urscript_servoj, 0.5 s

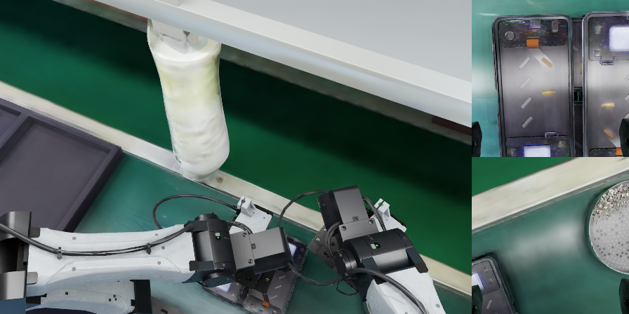R joints 38 77 59 -62 16 54, 230 -111 133, 32 -12 -94, -31 -95 1, 96. L joints -54 68 43 -52 -16 -51, 166 78 89, 34 -1 -94, -2 -100 1, 98. Camera -17 3 825, 45 21 -87, 42 -91 0
servoj([0.6566, 1.3353, 1.0294, -1.0764, 0.2874, 0.9452]) # right
rq_move(5) # right
servoj([-0.9459, 1.1842, 0.7502, -0.9121, -0.2722, -0.8963]) # left
rq_move(1) # left

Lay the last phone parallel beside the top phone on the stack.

rq_move(0) # right
servoj([-1.0862, 1.1604, 0.9237, -1.1792, -0.2965, -1.0635]) # left
rq_move(0) # left
